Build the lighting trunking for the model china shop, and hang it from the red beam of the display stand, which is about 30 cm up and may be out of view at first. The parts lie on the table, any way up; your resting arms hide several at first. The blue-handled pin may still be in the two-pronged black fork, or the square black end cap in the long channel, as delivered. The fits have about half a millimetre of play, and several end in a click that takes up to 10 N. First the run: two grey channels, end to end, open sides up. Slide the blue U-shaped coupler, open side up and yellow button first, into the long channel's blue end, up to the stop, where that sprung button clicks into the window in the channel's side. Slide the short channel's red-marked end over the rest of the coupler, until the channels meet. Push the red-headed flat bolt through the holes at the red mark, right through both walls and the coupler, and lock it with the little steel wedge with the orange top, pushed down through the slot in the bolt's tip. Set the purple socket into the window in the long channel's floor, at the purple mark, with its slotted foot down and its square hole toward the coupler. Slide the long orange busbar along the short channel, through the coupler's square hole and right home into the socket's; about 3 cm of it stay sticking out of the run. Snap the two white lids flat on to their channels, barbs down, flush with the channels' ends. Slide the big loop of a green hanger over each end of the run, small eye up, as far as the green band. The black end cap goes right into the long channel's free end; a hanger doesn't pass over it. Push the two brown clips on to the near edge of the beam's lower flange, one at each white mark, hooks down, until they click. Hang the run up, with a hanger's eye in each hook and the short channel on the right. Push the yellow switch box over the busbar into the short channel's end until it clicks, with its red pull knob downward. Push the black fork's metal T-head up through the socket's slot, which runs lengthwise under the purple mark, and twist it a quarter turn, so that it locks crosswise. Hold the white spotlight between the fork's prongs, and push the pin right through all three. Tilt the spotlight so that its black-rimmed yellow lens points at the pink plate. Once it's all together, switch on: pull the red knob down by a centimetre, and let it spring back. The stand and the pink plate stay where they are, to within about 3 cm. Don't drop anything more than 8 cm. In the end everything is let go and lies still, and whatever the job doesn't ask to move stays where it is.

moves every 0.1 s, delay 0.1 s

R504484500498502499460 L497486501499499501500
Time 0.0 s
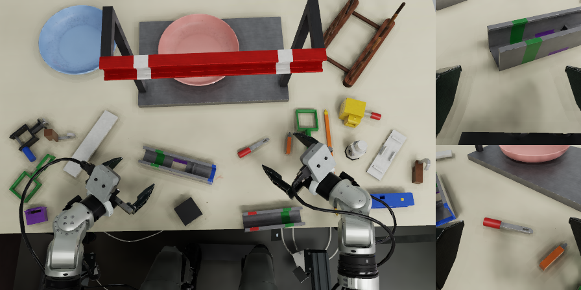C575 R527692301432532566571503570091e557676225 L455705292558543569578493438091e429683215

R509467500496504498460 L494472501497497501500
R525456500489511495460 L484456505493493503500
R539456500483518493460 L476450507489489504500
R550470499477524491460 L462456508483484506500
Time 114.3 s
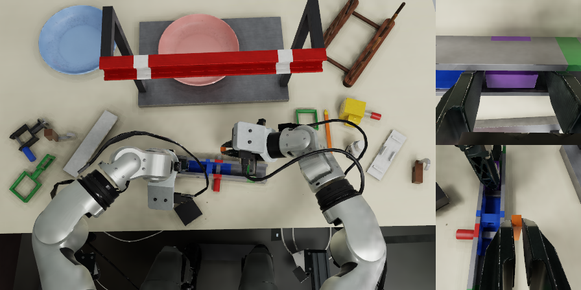C575 R498693299416554509509497600008e551656252 L472708297502597524400500507052e437655258

R495498500498501506493
R498496500
R497497500
R497497499
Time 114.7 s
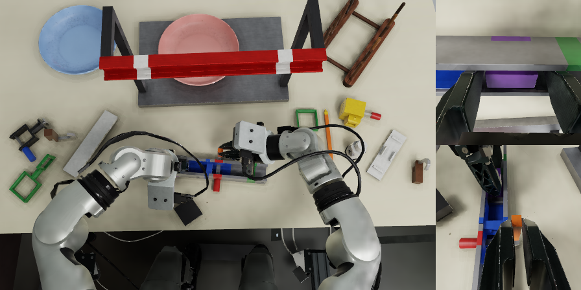C575 R497693299414551509510499600008e551658252 L472708297502597524400500507052e437655258

R497497499
R498497499
R499498500
hold
hold
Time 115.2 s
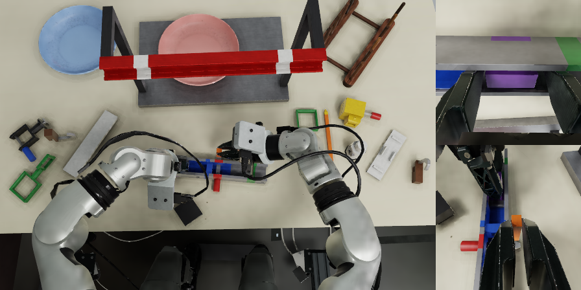C575 R496692299414549508509499600008e551658252 L472708297502597524400500507052e437655258

hold
R500503500
R500506499
R500506499
R500507500
R500509500
R501508500
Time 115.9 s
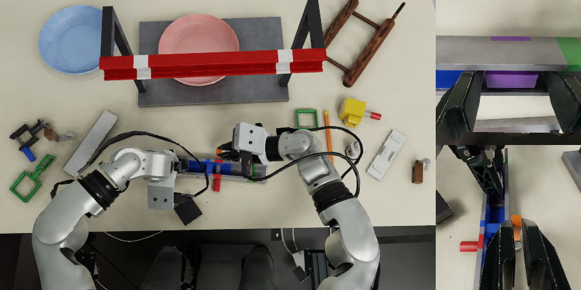C575 R496694299413548509510499600008e550659252 L472708297502597524400500507052e437655258

R501509499
R501510499
R500509499
R501506499
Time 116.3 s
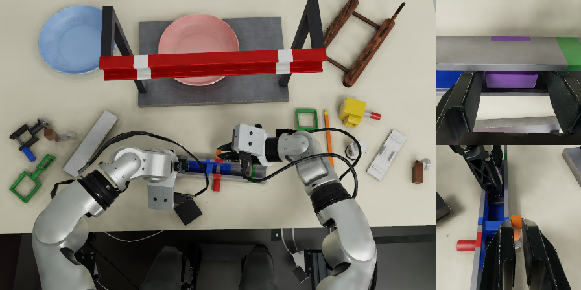C575 R496695299413548509510499599008e550660252 L472708297502597524400500507052e437655258

R501504499
R501504498
R501504498
R500504499
R500502499
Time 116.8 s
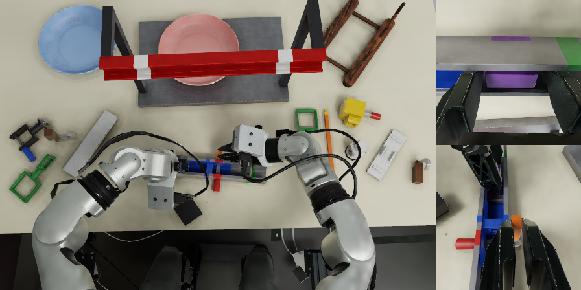C575 R497696299413549509510499600008e549660252 L472708297502597524400500507052e437655258

hold
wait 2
R500501500
R500502500500499501493
R500502500
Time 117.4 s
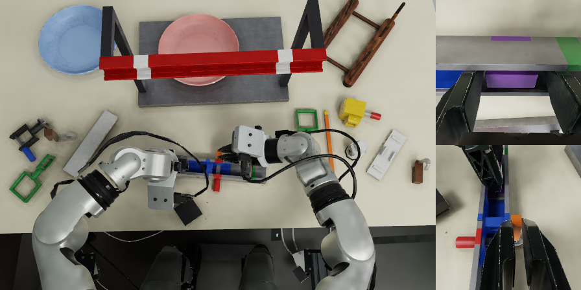C575 R496697299413549509509499600008e549660252 L472708297502597524400500507052e437655258

R500503499
R500503499
R500504499
R500504500
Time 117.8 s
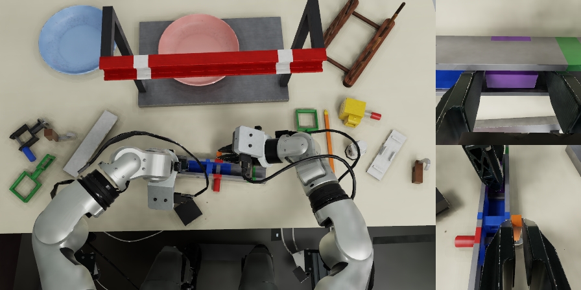C575 R496697299413549508509499600008e549661252 L472708297502597524400500507052e437655258

R500505500
R500505499
R500504499
R500505499
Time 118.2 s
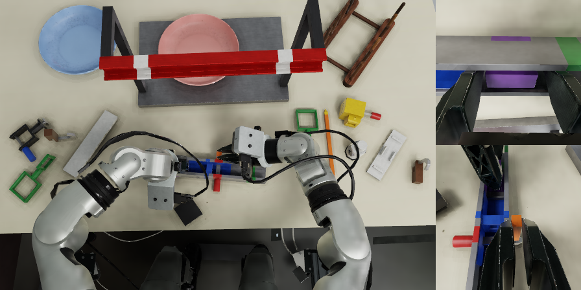C575 R496698299413548508509499600008e548661252 L472708297502597524400500507052e437655258

R500505499
R500508499
R500509499
R500508499
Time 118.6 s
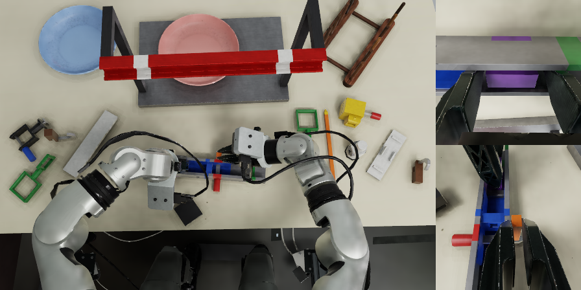C575 R496700299413549508509499600008e547662252 L472708297502597524400500508052e437655258

R500505499
R500504499
R500504499
R500504499
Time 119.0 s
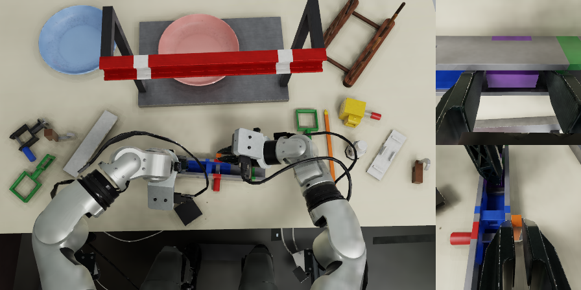C575 R496701299413548508508499600008e546662252 L472708297502597524400500508052e437655258

R500504499
R501504499
R501504499
R500500500500500500493
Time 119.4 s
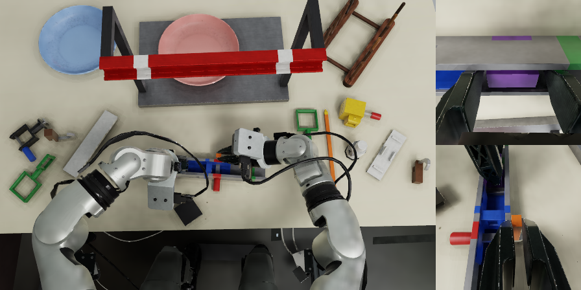C575 R496701299413548508508499600008e546663252 L472708297502597524400500508052e437655258

hold
hold
hold
R500500500500500500540 L501500500500500500525
R500500500500500500540 L500500500500500500525
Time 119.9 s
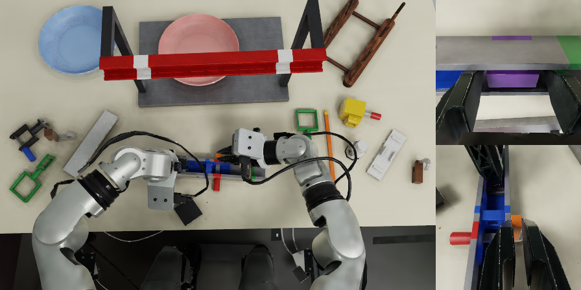C575 R496701299413548508508499600016e546663252 L472708297502597523400500508063e437655258

R500499500500500500531 L500500500500500500514
R500499500500500500511
hold
hold
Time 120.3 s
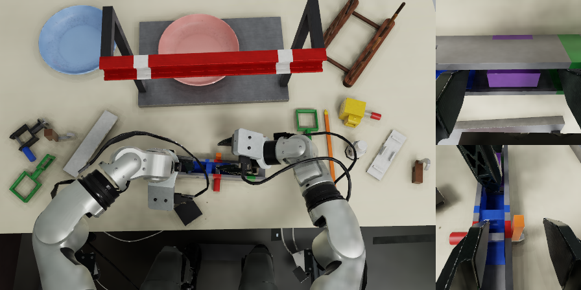C575 R496701299413549508508499600046e547662252 L472708297502597523400500508077e437654258

hold
R504496500 L500493498
R509492499 L500487497
R512490499 L501481496
R511489498 L502479496
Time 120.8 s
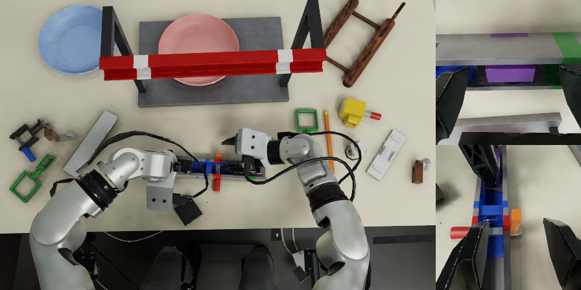C575 R499699299414550508509498600046e549662251 L472705296501597523400499508077e436653258

R514491495500505502500 L505473495498494495500
R519493492500509502500 L507466495495489491500
R528494485500518502500 L512461495490480484500
R536494482500525502500 L515459496486474479500
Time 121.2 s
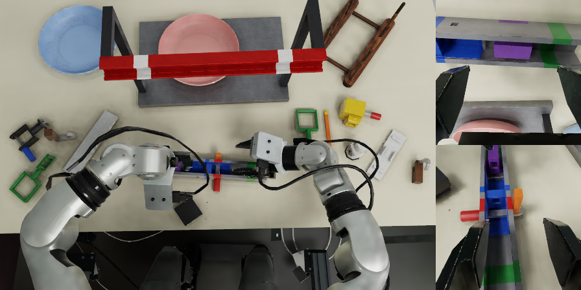C575 R508699296415550518520499598046e558659243 L473694295506598520400507497077e434648257

R543494477500531502500 L515466498483468476500e496482498
R540492477502533503500 L514473500482466475500e495484497
R538493478503534504500 L511486500480465477500
R540493481504535503500 L509496500478465478500
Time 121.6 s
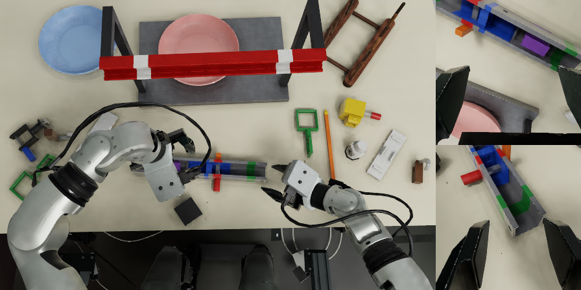C575 R526702285431553549558501582046e570653225 L478684294528596506414528457077e433644257

R539493482504534503500 L506499503478465479500
R542494483504535502500 L504498505478465479500
R543495482504536502500 L502505505477465480500
R546497481504536502500 L501512504476466481500
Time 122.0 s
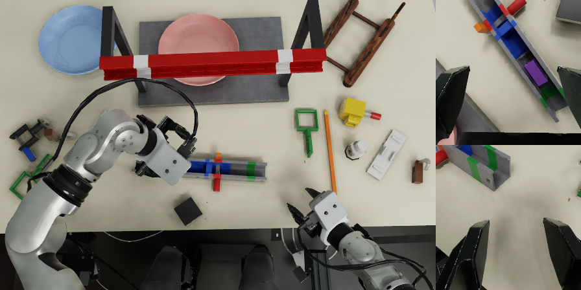C575 R542702276457552574587500550046e573643214 L479685295549587497446527420077e431647255

R545499480503534501500 L499523503476468482500
R545502479502532500500 L498529502476470484500
R538504480501527500500 L498529502480475486500
R533504481500522500500 L498526502484480489500
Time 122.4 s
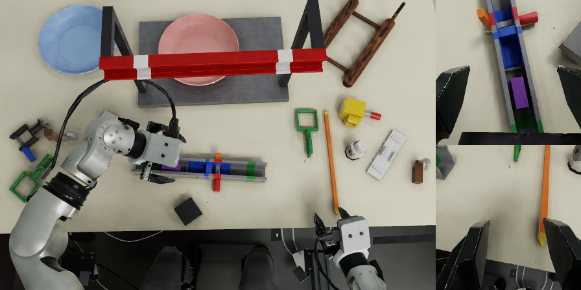C575 R557703270489550586599499513046e573639211 L479696294565575493482506402077e430653254

R519503487500513500500 L498514502491488493500
R509504491499506500500 L499505502496494497500
R503504495
R502505494
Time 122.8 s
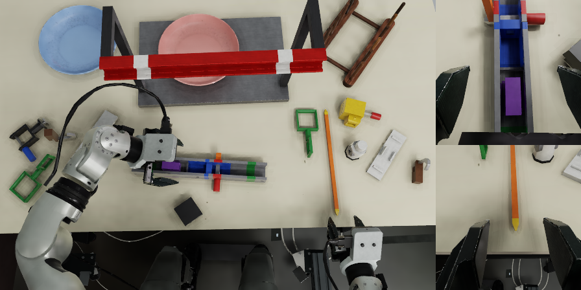C575 R561702268498548587600500502046e573639210 L478699294570572494492500400077e430657253

R502505494
R502505493
R502504495
R501502497
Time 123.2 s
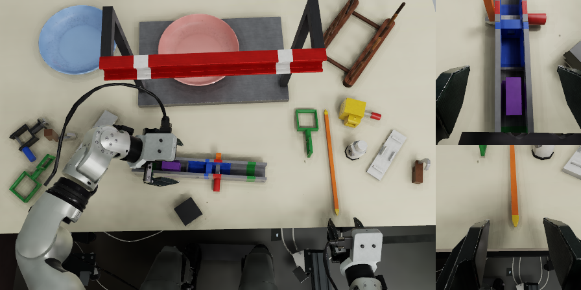C575 R561703267499550587600500502046e573639209 L478699295570571495493500400077e430657253

hold
hold
hold
hold
R500508509 L508511499
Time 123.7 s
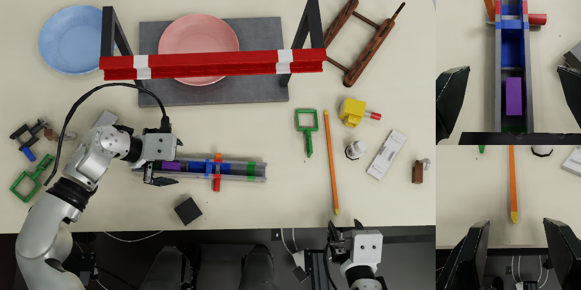C575 R561703267499550587600500502046e573641209 L478699295570571495493499400077e431657253

R499516519 L516521499500499499500
R500520521 L518525499
R501518517497499498500 L514522500
R501514512497499498500 L510516500
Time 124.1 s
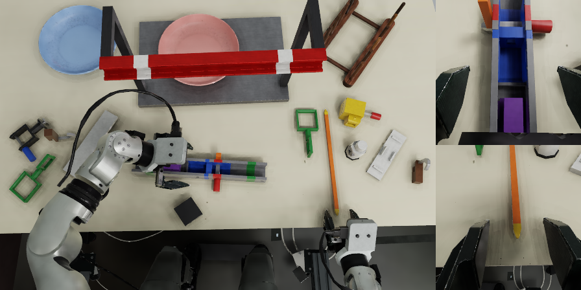C575 R561708274499549587600500501046e573647209 L485706294572569495494499400077e434661253

R500511510 L507514499
R500507506 L503509499
R501502503 L501506499
L499503500
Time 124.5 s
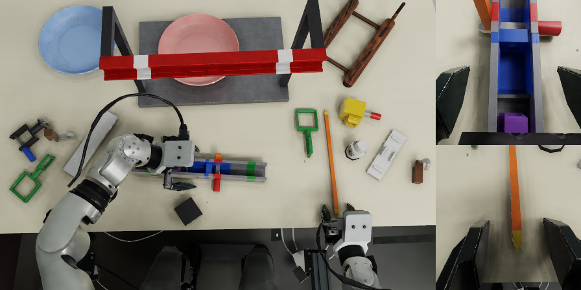C575 R561711276499551586600499502046e573650209 L487709294572570496495499400077e435662254

L499502499
L499502499
L499502499
hold
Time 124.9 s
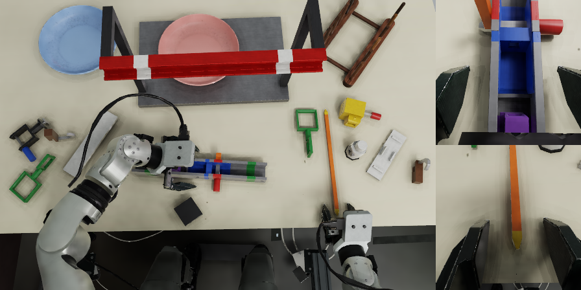C575 R561711276499551586600499502046e573650210 L487709294571570495495499400077e436662254

hold
hold
R500500501501500500460 L500500500501500500460
R500500501501500500460 L500500500501500500460
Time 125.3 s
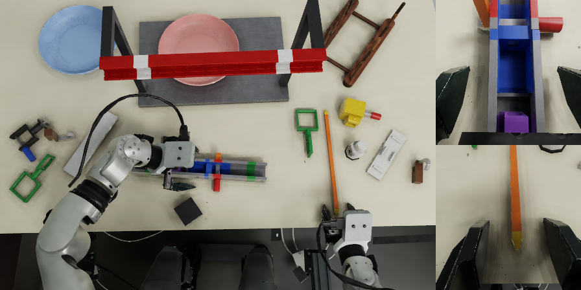C575 R561711276498551586600499502033e573650210 L487709294571570495494499400064e436662254

R500500501500501500466 L500500500500500499460
R500500500500500500486 L500500500500500499460
R499500500500500500493 L500500500500500500463
R499500500500500500493 L500500500500500500463
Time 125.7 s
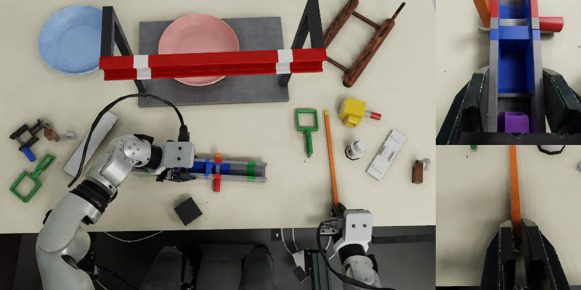C575 R561711276499550586600499502007e573650209 L487709294571570495494500400038e435662254

R499500500500500500493 L500500500500500500463
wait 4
R499494500503500501493 L500496500
R499487500507500501493 L500493500
R499479501508499500493 L500489499
R500473504509499499493 L501486500
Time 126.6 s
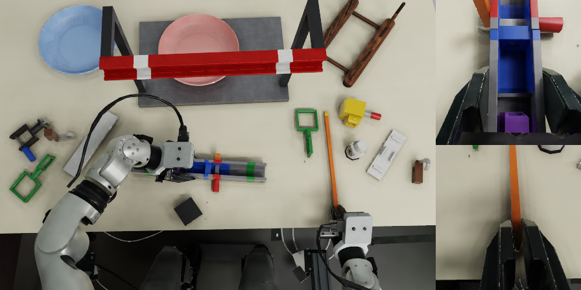C575 R561709275499548588600499502007e573648209 L486709293570571495494499400038e435662254

R498461503510496495493 L502483499
R496453502512493492493 L503482498501502498490
R493451502517486484493 L502480493501504498490
R489457501522482480493 L501478489501506499490
